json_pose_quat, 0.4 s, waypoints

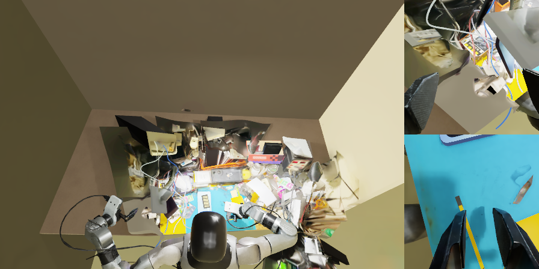R 199 -106 39, 4 48 -88, 99 -13 -2, 25. L 157 355 258, 70 -40 -59, -45 -89 6, 82. Camera -93 21 1229, 55 3 -84, 6 -100 0
{"right": {"position": [0.199, -0.106, 0.039], "rotation": [0.170, -0.729, -0.639, -0.179], "gripper": 0.025}, "left": {"position": [0.157, 0.355, 0.258], "rotation": [0.133, 0.871, -0.194, 0.432], "gripper": 0.082}}

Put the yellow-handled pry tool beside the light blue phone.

{"right": {"position": [0.189, -0.145, 0.035], "rotation": [0.188, -0.614, -0.753, -0.144], "gripper": 0.024}}
